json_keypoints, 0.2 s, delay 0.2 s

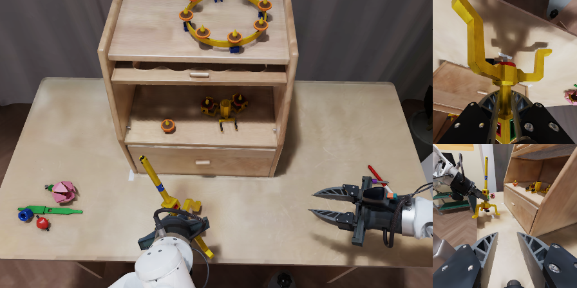R 362 -262 167, 31 85 -42, 94 -34 0, 35. L 358 44 122, 70 6 -72, -26 95 -18, 18. Camera 94 -45 861, 52 -1 -85, -1 -100 0
{"right": {"points": [325.5, -364.9, 217.0, 336.3, -253.1, 166.6, 388.4, -271.7, 166.6]}, "left": {"points": [275.0, 37.6, 207.5, 353.5, 62.3, 118.2, 363.4, 26.4, 125.0]}}

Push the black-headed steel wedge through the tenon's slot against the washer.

{"right": {"points": [324.8, -365.2, 216.5, 335.3, -253.2, 166.0, 388.3, -272.4, 166.0]}, "left": {"points": [287.7, 24.7, 194.5, 376.2, 56.9, 119.5, 382.2, 37.8, 121.0]}}
